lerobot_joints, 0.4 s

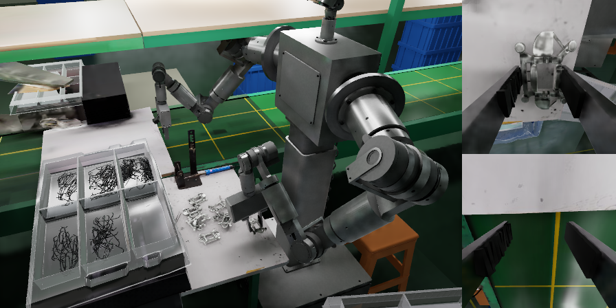R joints 121 -61 -69 -103 9 140 -8, 413 -533 107, 1 0 -100, -2 -100 0, 56. L joints 62 99 -39 -98 -29 131 1, 222 139 61, -16 1 -99, -98 -8 16, 39. Camera 608 947 985, -28 -78 -56, -94 34 0
{"right_j1.pos": 120.7, "right_j2.pos": -60.5, "right_j3.pos": -69.2, "right_j4.pos": -103.1, "right_j5.pos": 9.1, "right_j6.pos": 140.3, "right_j7.pos": -7.8, "right_grip.pos": 59, "left_j1.pos": 62.1, "left_j2.pos": 99.4, "left_j3.pos": -38.7, "left_j4.pos": -98.3, "left_j5.pos": -28.7, "left_j6.pos": 130.8, "left_j7.pos": 1.3, "left_grip.pos": 41}

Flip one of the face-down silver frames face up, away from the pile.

{"right_j1.pos": 120.7, "right_j2.pos": -60.5, "right_j3.pos": -69.2, "right_j4.pos": -103.1, "right_j5.pos": 9.1, "right_j6.pos": 140.3, "right_j7.pos": -7.8, "right_grip.pos": 60, "left_j1.pos": 64.3, "left_j2.pos": 97.9, "left_j3.pos": -41.0, "left_j4.pos": -101.4, "left_j5.pos": -28.1, "left_j6.pos": 132.7, "left_j7.pos": 2.5, "left_grip.pos": 27}
